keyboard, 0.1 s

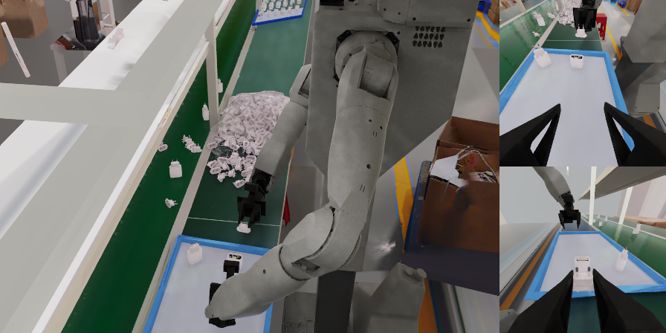R -18 1222 1447, -28 8 -96, -96 0 28, 31. L -50 1215 1135, 9 54 83, 99 2 -12, 69. Base. Head 0 60. Camera 1328, 0 56 83, 100 0 0

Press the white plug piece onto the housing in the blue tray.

R> x15
